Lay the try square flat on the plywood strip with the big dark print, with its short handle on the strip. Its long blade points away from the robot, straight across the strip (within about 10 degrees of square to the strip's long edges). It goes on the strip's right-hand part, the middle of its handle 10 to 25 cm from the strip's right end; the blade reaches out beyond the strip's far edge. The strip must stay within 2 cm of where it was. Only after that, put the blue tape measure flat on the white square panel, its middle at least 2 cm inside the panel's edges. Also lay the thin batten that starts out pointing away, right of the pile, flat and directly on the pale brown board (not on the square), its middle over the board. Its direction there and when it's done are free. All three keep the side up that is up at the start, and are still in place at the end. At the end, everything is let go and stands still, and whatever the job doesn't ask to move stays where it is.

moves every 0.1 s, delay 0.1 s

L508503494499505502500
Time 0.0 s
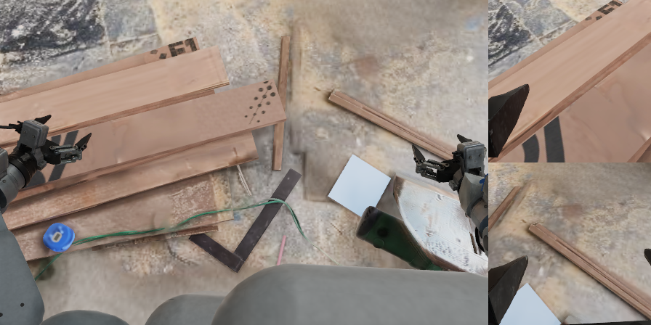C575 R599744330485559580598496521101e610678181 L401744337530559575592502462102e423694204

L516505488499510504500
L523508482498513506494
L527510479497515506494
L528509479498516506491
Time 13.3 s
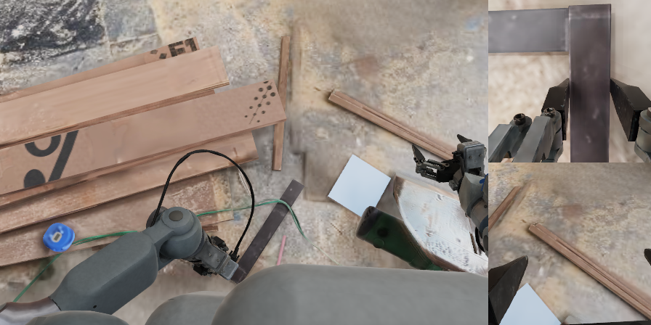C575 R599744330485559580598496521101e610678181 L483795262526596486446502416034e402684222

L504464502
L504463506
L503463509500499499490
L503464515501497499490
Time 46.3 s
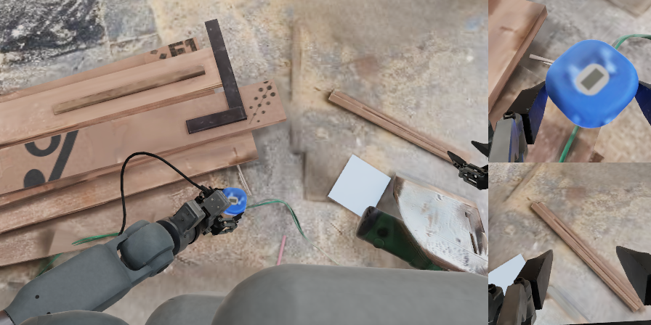C575 R614744324471565570593500538059e650620220 L493773299549575544564502423069e391673219

L534500509500511500490
L534499510500511499490
L533499511501511499490
L533500510501511500490
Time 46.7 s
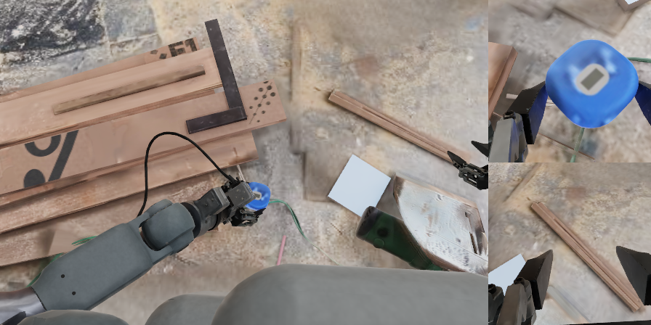C575 R614744324471565570593500538059e650620220 L508773302557575534549502413069e398681229

L533501510501510500490
L534500510501510500490
L533501509501511500490
L533500510501511499490
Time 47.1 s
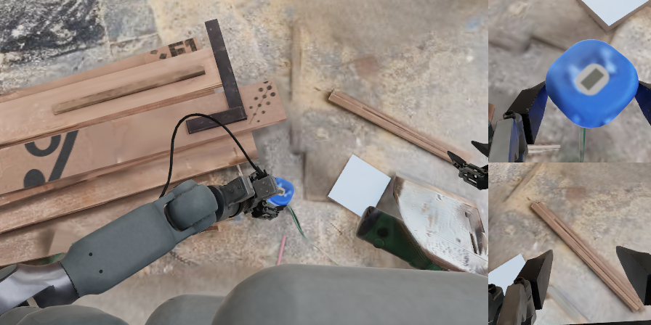C575 R614744324471565570593500538059e650620220 L522774305561575525535502406069e406686240

L533501510500511500490
L533501510500511500490
L533500510501511500490e526509526
L532502510501511500490e527508525
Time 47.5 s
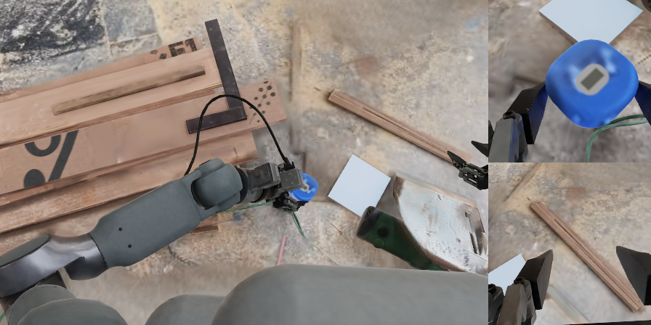C575 R614744324471565570593500538059e650620220 L535774307564575515521502402069e414689250

L534502509500510499490
L532502511501510500490
L531504510501509500490
L532506510501509500490
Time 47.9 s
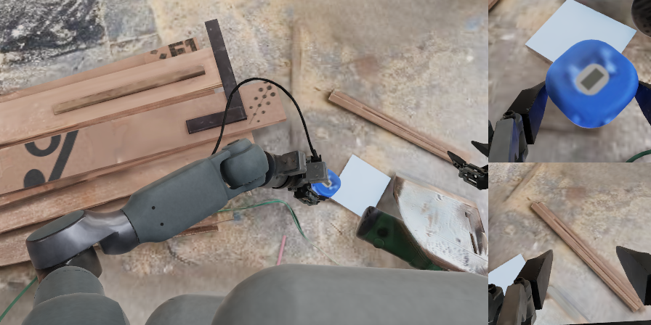C575 R614744324471565570593500538059e650620220 L549775310566575506506502400069e427692260

L530512508500507500490
L529515509500504500490
L524520508
L520520506
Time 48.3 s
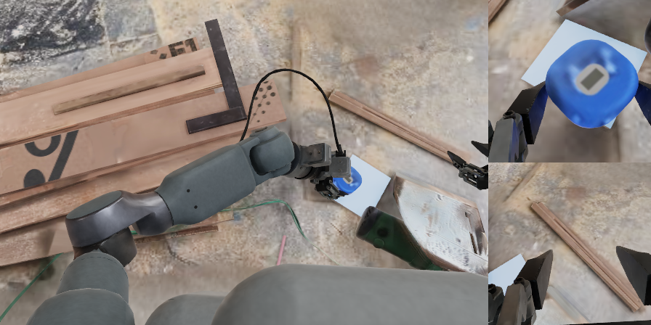C575 R614744324471565570593500538059e650620220 L562779313567574500497502400069e440693268

L512516505
L508514504
L508513504501501500490
L507512502
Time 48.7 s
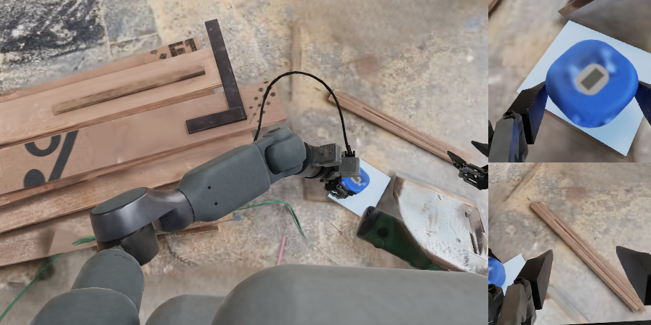C575 R614744324471565570593500538059e650620220 L567785314566575500497502400069e449693270

L505511502
L504509502
L503504502
L502503502e502496507
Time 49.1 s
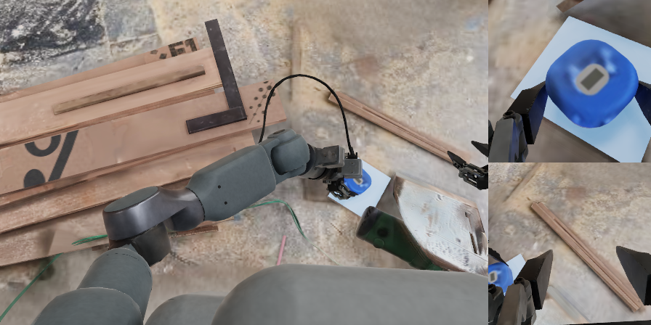C575 R614744324471565570593500538059e650620220 L569789314566575499496502400069e453693270

L503504502e503496508
L503507501
L503507500
L502504500
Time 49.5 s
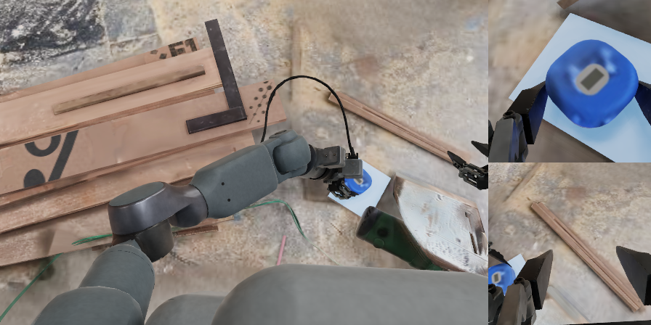C575 R614744324471565570593500538059e650620220 L570792315566575500496503400069e455693272

hold
hold
hold
hold
L500501500500500500522
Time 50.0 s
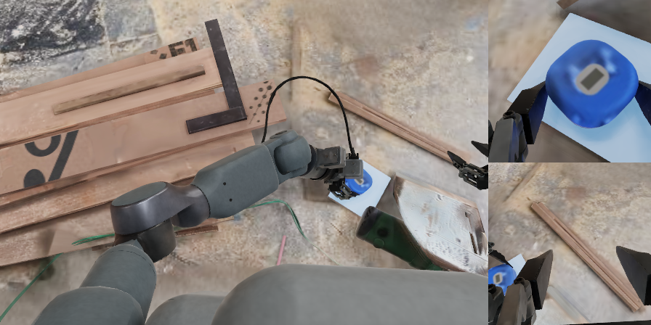C575 R614744324471565570593500538059e650620220 L571792315567575500496503400069e455693272

L500501500500500500522
L500501500500500500519
L500500500500500500507
hold
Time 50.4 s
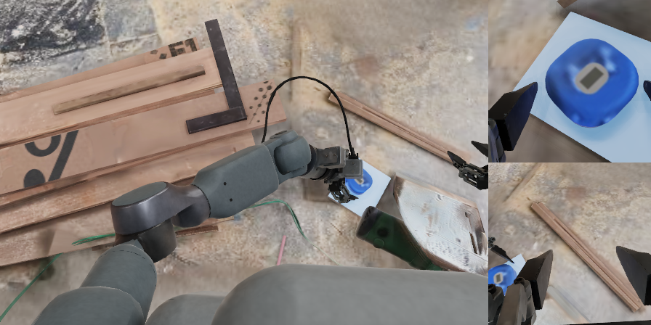C575 R614744324471565570593500538059e650620220 L571792315566575500496503400089e455693272

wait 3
L497491500
L493483500
L488473500
L486466501
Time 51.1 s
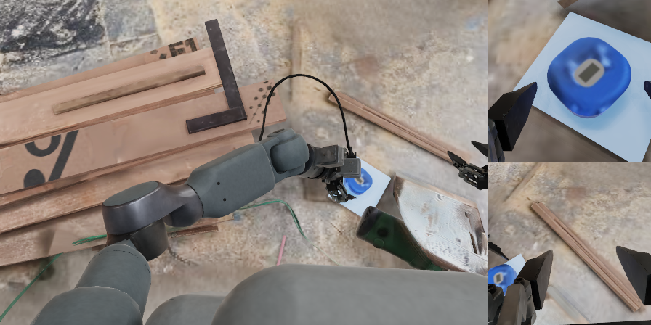C575 R614744324471565570593500538059e650620220 L568789315566575500497502400090e451692272

L483462502
L481461501
L480466501
L482471501
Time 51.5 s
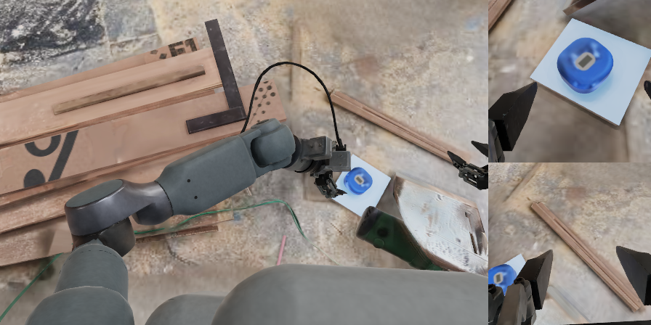C575 R614744324471565570593500538059e650620220 L559776316566575500497502400090e438690272

L487478500
L490483501
L496490500
L499495501
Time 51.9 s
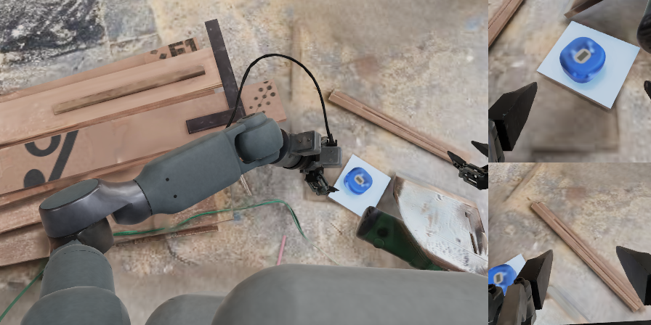C575 R614744324471565570593500538059e650620220 L553768316566575500496503400090e430687272

L500498500
hold
hold
hold
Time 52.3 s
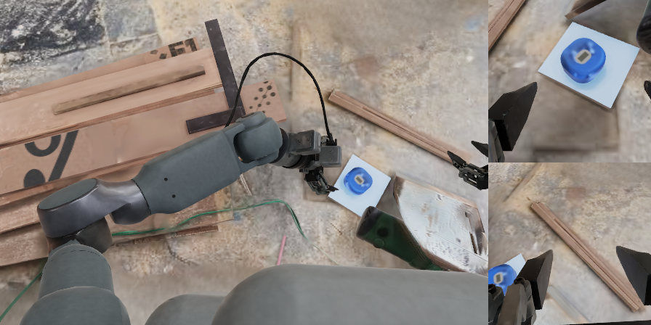C575 R614744324471565570593500538059e650620220 L553767316566575500496503400090e429687272

hold
hold
hold
hold
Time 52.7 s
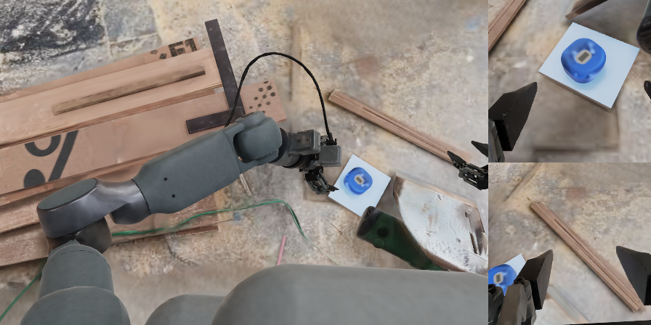C575 R614744324471565570593500538059e650620220 L553767316566575500496503400090e429687272

hold
hold
hold
hold
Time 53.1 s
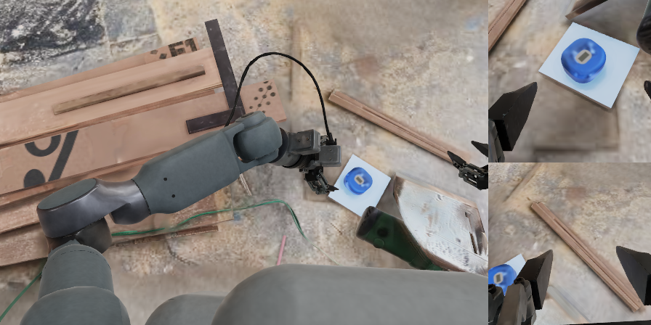C575 R614744324471565570593500538059e650620220 L553767316566575500496503400090e429687272

hold
hold
hold
hold
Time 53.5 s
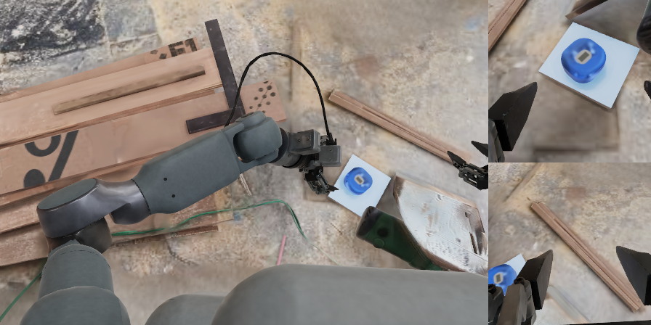C575 R614744324471565570593500538059e650620220 L553767316566575500496503400090e429687272

done
